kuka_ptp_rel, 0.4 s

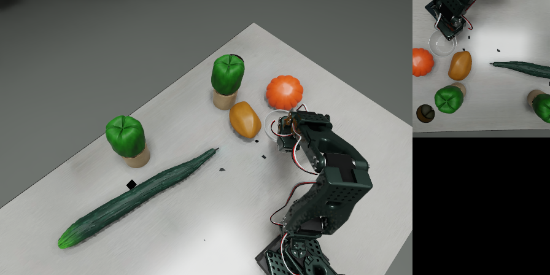R joints 45 14 23 41 -2, 165 -165 26, 15 -14 -98, -63 75 -21, 16. Camera 74 139 553, 34 -30 -89, -64 -77 2

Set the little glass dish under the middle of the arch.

PTP_REL {A1 -0.02, A2 0.25, A3 -0.91, A4 0.29, A5 -0.05}
GRIP(2.8)
